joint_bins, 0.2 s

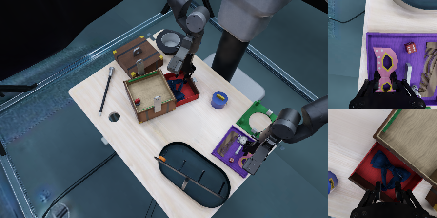R joints 83 21 -108 -112 145 11 -73, 323 -10 121, 26 4 -97, 34 -94 5, 27. L joints -18 75 49 -101 -115 42 42, 335 393 23, 16 2 -99, 14 -99 0, 22. Camera 731 332 879, -30 -33 -90, -74 67 0

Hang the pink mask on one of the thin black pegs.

132 132 132 130 129 126 127 100 128 140 124 114 121 122 131 0
